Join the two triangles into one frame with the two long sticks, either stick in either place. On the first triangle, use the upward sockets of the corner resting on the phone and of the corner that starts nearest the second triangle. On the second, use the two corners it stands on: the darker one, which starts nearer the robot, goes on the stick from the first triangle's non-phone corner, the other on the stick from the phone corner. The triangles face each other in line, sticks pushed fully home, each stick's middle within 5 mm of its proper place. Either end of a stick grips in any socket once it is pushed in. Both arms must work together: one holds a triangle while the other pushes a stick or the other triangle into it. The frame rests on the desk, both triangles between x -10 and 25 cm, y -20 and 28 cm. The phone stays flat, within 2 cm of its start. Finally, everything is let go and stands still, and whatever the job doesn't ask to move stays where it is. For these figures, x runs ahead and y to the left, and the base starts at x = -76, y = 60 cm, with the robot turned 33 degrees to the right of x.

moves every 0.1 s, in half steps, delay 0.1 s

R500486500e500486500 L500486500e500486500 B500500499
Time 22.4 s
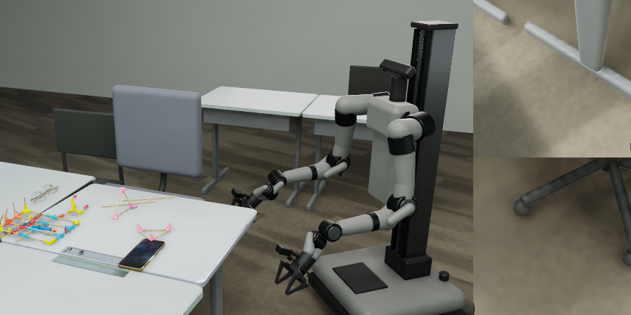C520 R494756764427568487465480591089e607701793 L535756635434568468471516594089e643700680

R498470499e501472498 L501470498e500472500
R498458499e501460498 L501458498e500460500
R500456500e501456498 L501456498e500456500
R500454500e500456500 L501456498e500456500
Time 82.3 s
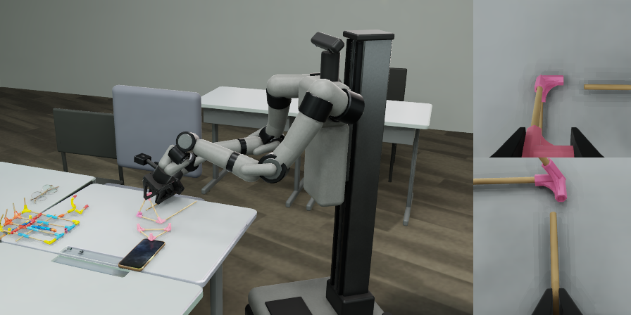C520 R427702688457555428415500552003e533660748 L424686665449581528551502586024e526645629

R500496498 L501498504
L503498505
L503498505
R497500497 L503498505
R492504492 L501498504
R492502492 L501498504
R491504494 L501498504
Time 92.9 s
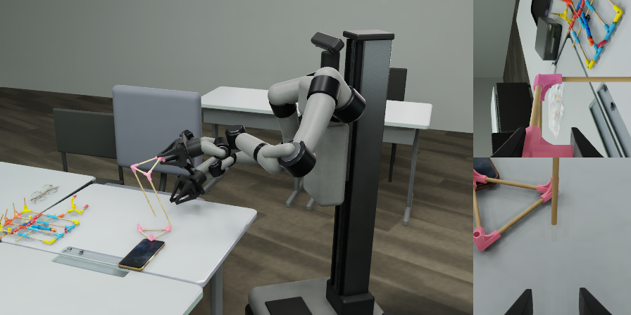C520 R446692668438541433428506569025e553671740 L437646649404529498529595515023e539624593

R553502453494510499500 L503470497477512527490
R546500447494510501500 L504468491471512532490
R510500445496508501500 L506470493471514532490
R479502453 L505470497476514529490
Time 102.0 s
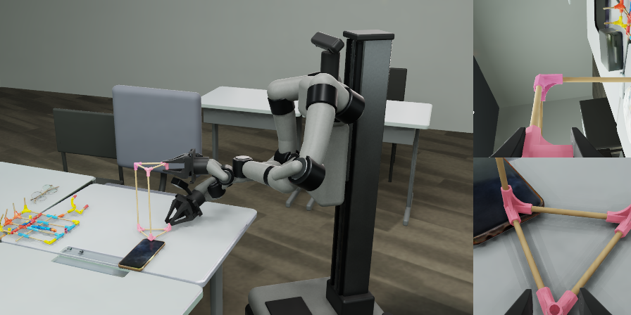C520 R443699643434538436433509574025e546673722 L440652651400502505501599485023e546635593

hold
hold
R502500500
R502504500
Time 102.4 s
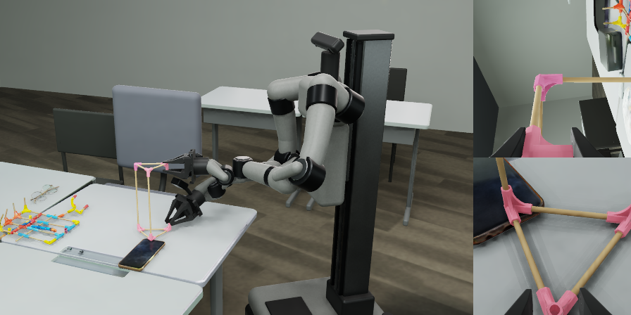C520 R443699643434538436433509574025e546673722 L440652651400502505501599485023e546636594

R502506499
R504508499
R502506499502500499483
R502502500502500499483
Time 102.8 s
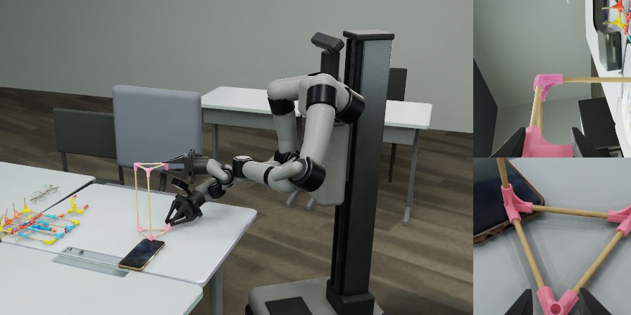C520 R443699643434538436433509574021e546673722 L440652651400502505502599485023e546636594

R502502500500500500492
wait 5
L500504500
L500510498
L500512500
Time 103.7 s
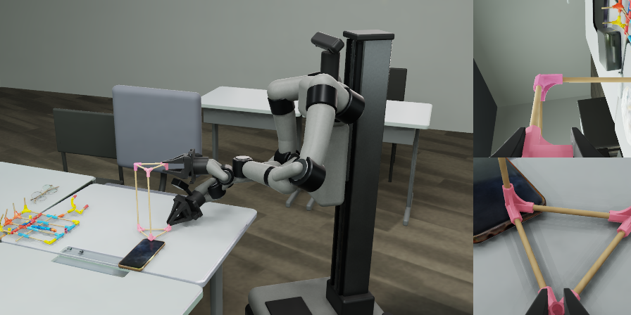C520 R443699643434538436433508574008e546673722 L439652651400502505502599486023e546636594

L500514498
L500518498e509518506
L500520498e511520507
L502522499
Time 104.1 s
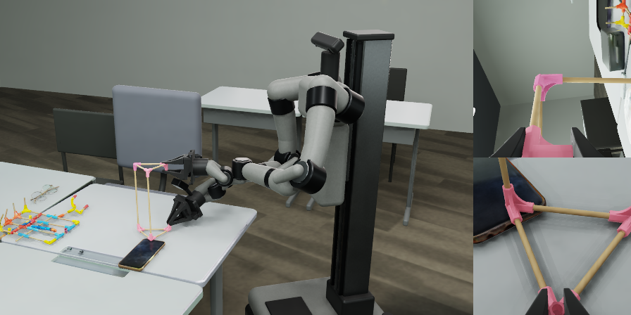C520 R443699643434538436433508574008e546673722 L439653651400500505499599486023e547638594

L500518498
L502516499
L502516499
L502516499
L502516499
L502516499
L502516499
R500500500500500498538 L502508499
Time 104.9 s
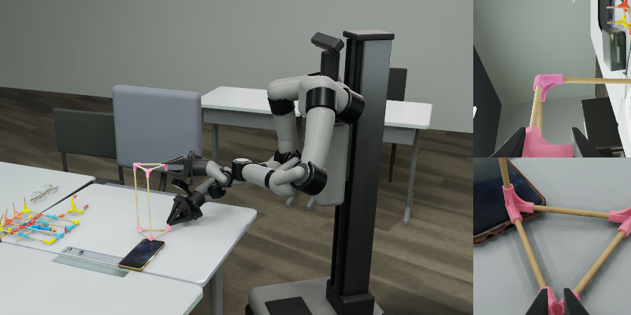C520 R443699643434538436433508574008e546673722 L439653651400500505499599486023e547639595

R500500500500500498538 L502500500
R498496500500500500525 L502494500
R498496500500500500506 L502486500
R501494513 L502490500
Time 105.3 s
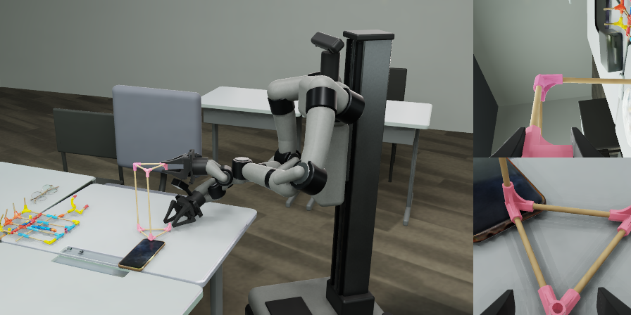C520 R443699643434538436433508574045e546673723 L439652651400502505501599486023e547639594

R502490525 L500494498
R504482542 L501494496
R504482561502498500500 L500496498
R502482568506494499500 L500496498
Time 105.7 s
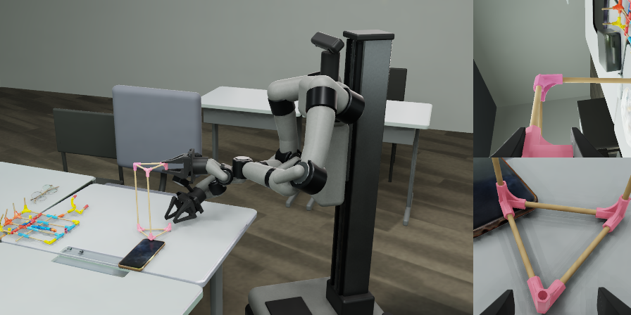C520 R444697648434538436433508574045e547672726 L439652651400502505502599486023e547638594

R499484570509490498500
R495484561508492500500
R496482559508492500500
R497480561508488500500
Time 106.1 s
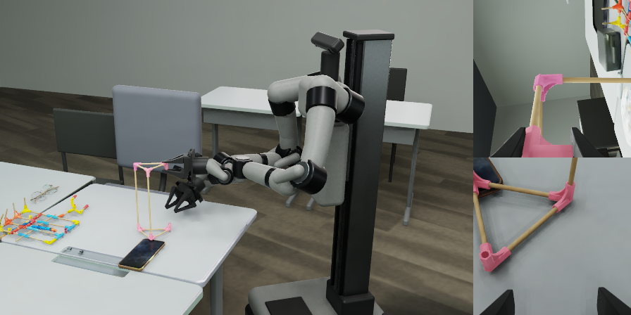C520 R443695661437542435429504571045e548671736 L439652651400502505502599486024e547638594

R492480564508490502500
R493470554508490500496
R491452545506486499500
R487452536504488501500
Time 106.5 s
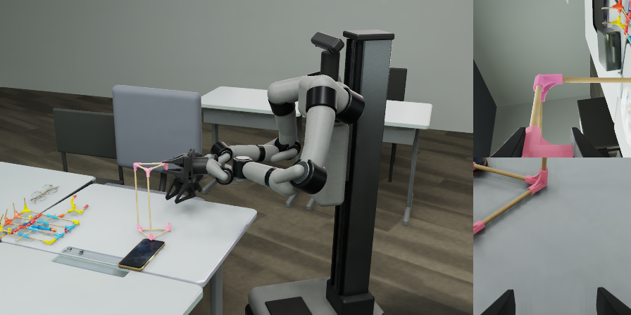C520 R442691673442547433425501566043e547667745 L439652651400502505502599486024e547638594

R483442527504490501493
R487434518500488498493
R483428518500488500500
R481426520501488502493
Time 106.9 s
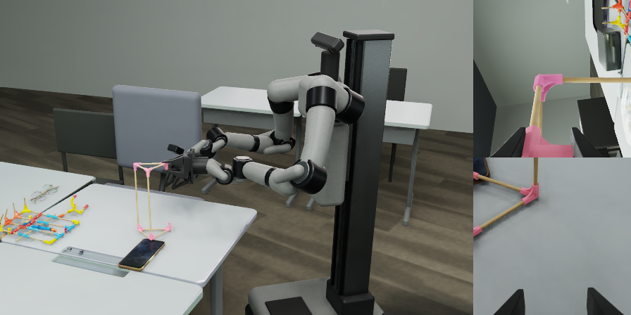C520 R439681679447548430420500560034e542663751 L439652651400502505502599486023e547638594

R486426517502486500493e461458534
R483428518502488500500e461456532
R482426516502488500493
R483426512500486500493
